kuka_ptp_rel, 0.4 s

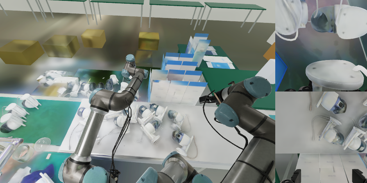R joints 45 -127 111 -96 -69 -41, 378 -319 544, 49 2 -87, -1 100 1, 87. L joints 76 -27 35 -119 -90 13, 959 154 225, 35 -8 -93, 44 89 9, 46. Camera -103 70 1098, 69 3 -72, 6 -100 3

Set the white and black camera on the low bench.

R: GRIP(87.5)
L: PTP_REL {A1 0.37, A2 8.04, A3 -5.87, A4 0.25, A5 -2.09, A6 -0.40}
L: GRIP(19.7)
